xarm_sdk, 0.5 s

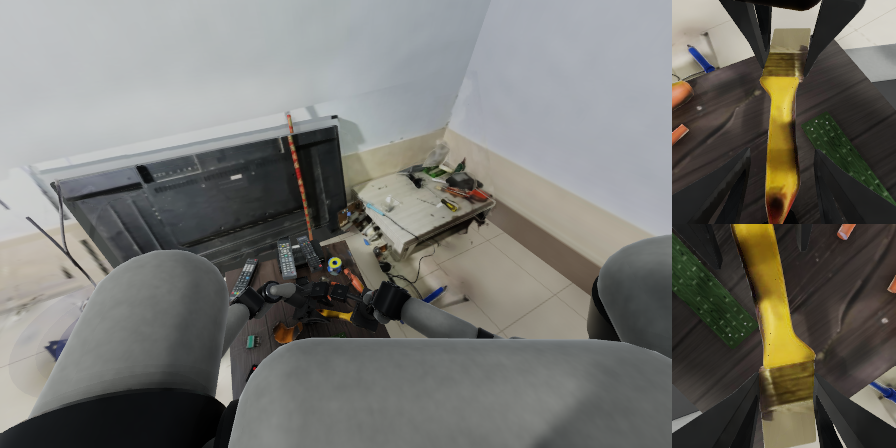R 348 -12 72, 10 23 -97, 93 -38 1, 36. L 366 79 70, -14 -78 -61, -98 18 0, 46. Base. Camera 63 59 755, 70 0 -71, 0 -100 1
right.set_servo_cartesian([348.5, -12.3, 71.7, 179.4, -14.8, 68.1])
right.set_gripper_position(342)
left.set_servo_cartesian([366.2, 79.1, 70.3, 179.8, -52.7, -100.3])
left.set_gripper_position(435)
base.move(0.0, 0.0, 0.0)

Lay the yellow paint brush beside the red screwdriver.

right.set_gripper_position(283)
left.set_servo_cartesian([365.3, 74.8, 66.6, 179.8, -52.7, -100.3])
left.set_gripper_position(449)
base.move(-0.1, 0.0, 0.0)
